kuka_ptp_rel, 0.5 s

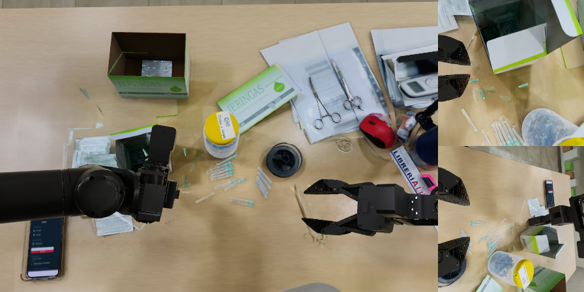R joints 64 -88 -42 -137 -46 14 36, 285 -133 179, 7 76 -64, 100 -9 0, 49. L joints 83 124 55 -129 140 12 64, 328 183 64, 20 4 -98, -13 -99 -7, 12. Camera 207 46 967, 24 1 -97, 4 -100 0

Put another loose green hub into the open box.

R: GRIP(48.9)
L: PTP_REL {A1 5.56, A2 1.71, A3 1.98, A4 0.95, A5 3.10, A6 -11.70, A7 -0.14}
L: GRIP(13.8)
